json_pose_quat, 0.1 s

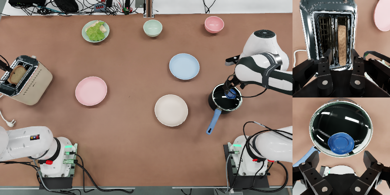R 286 -434 173, -24 -8 -97, 31 -95 0, 88. L 387 752 246, -12 -30 -95, -35 -88 32, 44. Camera -77 25 1033, 36 1 -93, -1 -100 -1
{"right": {"position": [0.286, -0.434, 0.173], "rotation": [0.019, 0.980, 0.156, -0.124], "gripper": 0.088}, "left": {"position": [0.387, 0.752, 0.246], "rotation": [0.160, 0.969, -0.185, -0.030], "gripper": 0.044}}

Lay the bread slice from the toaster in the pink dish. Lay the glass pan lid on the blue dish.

{"right": {"position": [0.285, -0.435, 0.140], "rotation": [0.020, 0.979, 0.155, -0.128]}, "left": {"position": [0.384, 0.743, 0.221], "rotation": [0.162, 0.969, -0.185, -0.033], "gripper": 0.041}}
